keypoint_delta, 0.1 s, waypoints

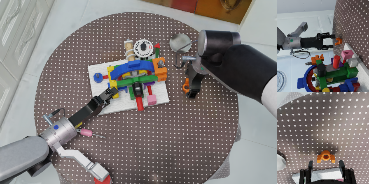R 146 1025 374, -12 99 0, -1 0 -100, 60. L -68 953 317, 74 13 66, -16 99 -2, 16. Camera 1075, 0 95 32, 100 0 0

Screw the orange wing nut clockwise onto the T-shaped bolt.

R498507499502501505503501496 L500500500504484497500515497
